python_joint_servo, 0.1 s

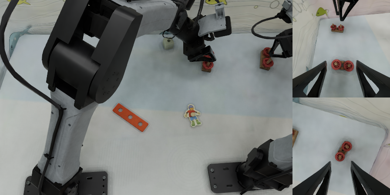R joints -29 102 74 -51 -10 -43, 332 -383 84, 24 5 -97, 25 -97 1, 48. L joints -37 129 95 -23 42 48, 357 -182 78, -8 -78 -62, -99 13 -3, 72. Camera -8 50 574, 40 -5 -92, -7 -100 3
right.servo_j([-0.513, 1.779, 1.298, -0.899, -0.171, -0.746])
right.gripper.move(0.048)
left.servo_j([-0.645, 2.246, 1.666, -0.402, 0.740, 0.831])
left.gripper.move(0.072)

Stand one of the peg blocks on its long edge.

left.servo_j([-0.628, 2.266, 1.674, -0.400, 0.815, 0.881])
